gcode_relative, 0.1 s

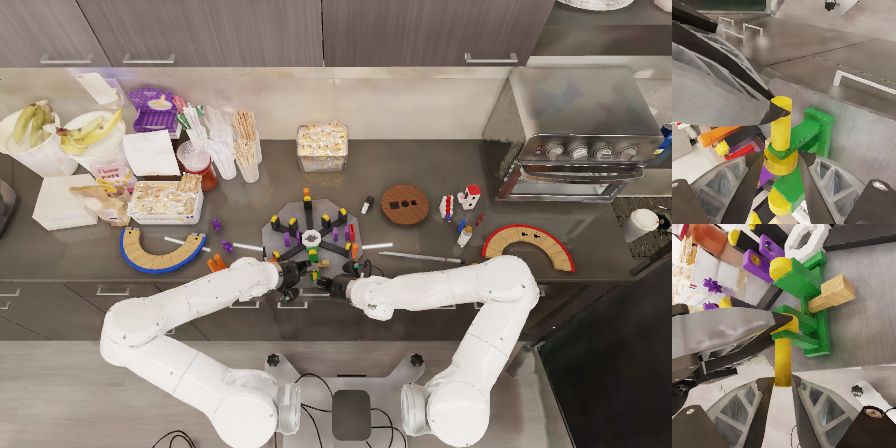R 382 89 67, 41 67 -62, 8 -70 -71, 12. L 427 104 64, 41 -62 -67, -8 71 -70, 25. Camera -111 26 1234, 51 1 -86, 1 -100 -1

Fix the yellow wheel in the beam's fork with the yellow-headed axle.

T1 G91 G1 X0.0 Y0.0 Z0.0 A0.0 B0.0 C0.0 S25.0
T2 G91 G1 X0.5 Y0.4 Z-0.1 A0.0 B0.0 C0.0 S37.3
